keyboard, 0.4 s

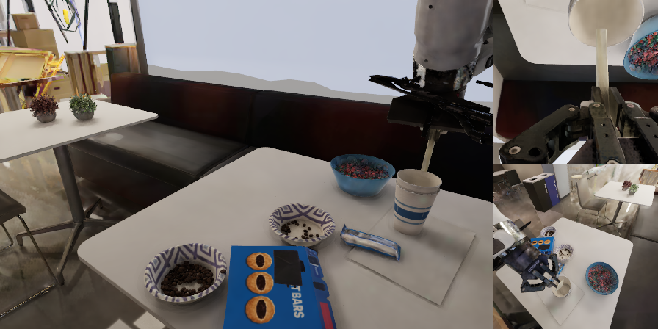R 384 211 617, 37 78 50, -81 0 59, 12. Camera 445, 0 41 91, 100 1 0

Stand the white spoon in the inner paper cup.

> x12
